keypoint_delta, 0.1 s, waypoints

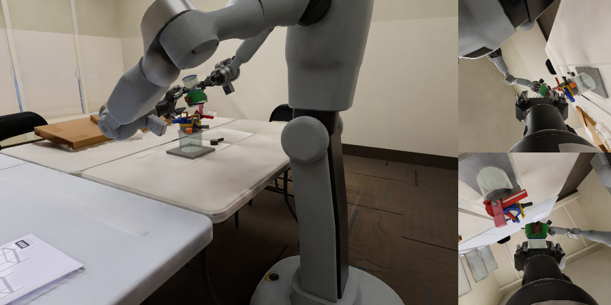R -142 100 1189, -49 20 -85, 74 -42 -53, 61. L -144 119 1032, 49 -9 87, -36 89 29, 73. Camera 371, 0 29 96, 100 0 0

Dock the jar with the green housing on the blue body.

R490497516524482483466524524 L500500500499503502502495499
